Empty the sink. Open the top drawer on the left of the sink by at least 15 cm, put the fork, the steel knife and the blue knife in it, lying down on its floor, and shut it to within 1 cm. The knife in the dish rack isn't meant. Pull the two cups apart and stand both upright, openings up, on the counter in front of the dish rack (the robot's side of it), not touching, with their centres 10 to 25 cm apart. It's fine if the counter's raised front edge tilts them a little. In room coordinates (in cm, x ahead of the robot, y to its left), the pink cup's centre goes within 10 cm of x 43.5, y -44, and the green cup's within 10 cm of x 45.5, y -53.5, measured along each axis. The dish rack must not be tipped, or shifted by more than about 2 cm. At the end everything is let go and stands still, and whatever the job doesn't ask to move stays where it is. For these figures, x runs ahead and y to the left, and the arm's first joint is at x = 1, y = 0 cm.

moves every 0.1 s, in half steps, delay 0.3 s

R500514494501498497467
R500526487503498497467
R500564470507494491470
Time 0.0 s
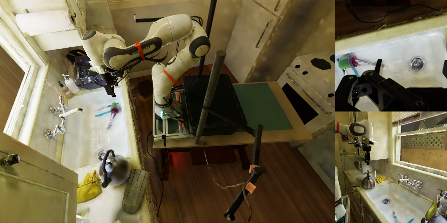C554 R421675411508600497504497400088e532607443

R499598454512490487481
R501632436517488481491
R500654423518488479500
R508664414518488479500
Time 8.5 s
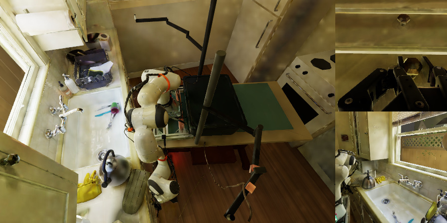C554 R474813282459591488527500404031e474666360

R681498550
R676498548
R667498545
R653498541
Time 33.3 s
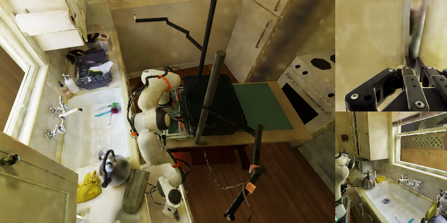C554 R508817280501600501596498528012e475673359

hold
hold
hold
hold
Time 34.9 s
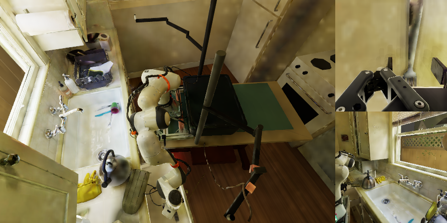C554 R507810276500600499596500527065e474668360

R457298594508500499500
R450308609510498499500
R434336638513494495500
R419360660515494495500
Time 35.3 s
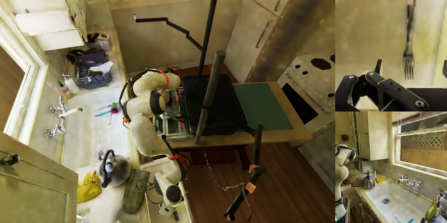C554 R503778277500600498597500524087e468644368

R403400683517492494500e477358638
R396432696519492493500
R395458701519492493500
R397470700517494494500
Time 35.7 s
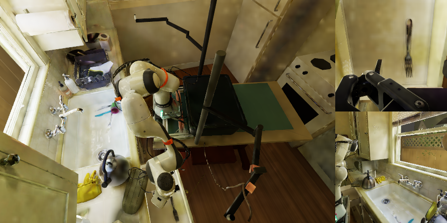C554 R493756292502600504597497523087e462624382

R399476695514494493500
R399478688513494493500
R396480681511494494500
R393482676507494495500
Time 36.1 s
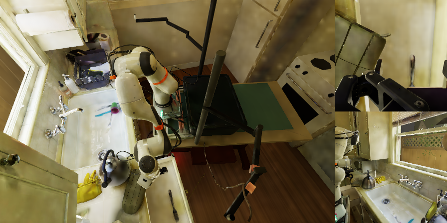C554 R476753319506599515597491523087e460611398

R391486670504492494500
R387488667502492495500
R382490663499492498500
R380492657497494499500
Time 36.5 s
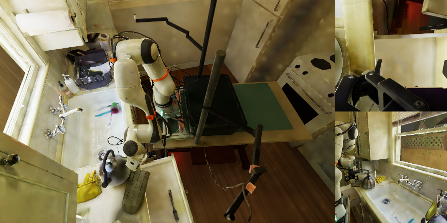C554 R462752340510597522596485522087e461604409

R374496653496494499500
R372498649495494498500
R371500645493494498500
R372504641492494496500
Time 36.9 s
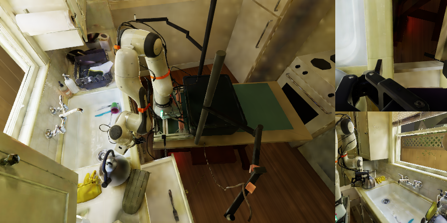C554 R443751363513596524596482522087e466599419

R370506637490492497500
R370508635491492499500
R372512635492492496500
R370516631492492496500
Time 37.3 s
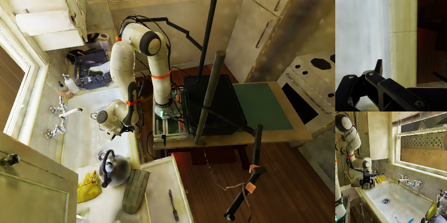C554 R423752384515596523596480522087e466598425

R373528628492492494500
R376536629489492493500
R381550631489492493500
R384560634489492493500
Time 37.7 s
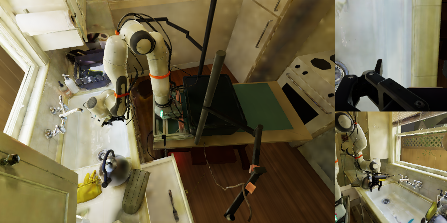C554 R401752409515596522595480523087e458599432

R391570636489492493500
R398578636489492493500
R408586635489492493500
R413592633490490495500
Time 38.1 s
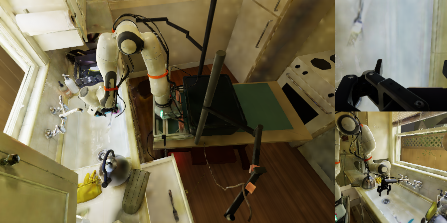C554 R384758431517596520595478523087e447605440

R424592620490490495500
R433590611490492497500
R444580592489492498500
R448572580489492500500
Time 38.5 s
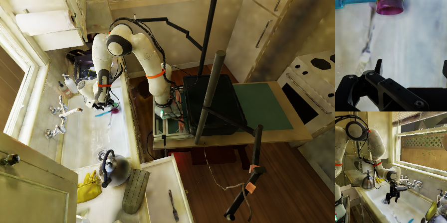C554 R374767451520596518594476524087e435613447

R456558562491492499500
R461548552492492501500
R472536533492492501500
R478526523494492500500
